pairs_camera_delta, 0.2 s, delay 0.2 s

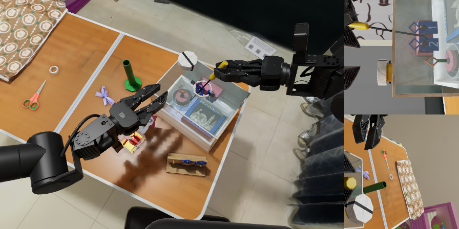R 132 -127 629, -91 -14 40, 36 -74 56, 16. L -33 -64 651, 70 -58 42, -70 -66 27, 27. Camera 813, 0 -38 -93

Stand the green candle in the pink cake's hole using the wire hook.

R: position x=-32 y=-14 z=-41 rotation rx=+1.5 ry=+16.2 rz=-4.7 grip=-16 | L: position x=+0 y=+0 z=+0 grip=+1
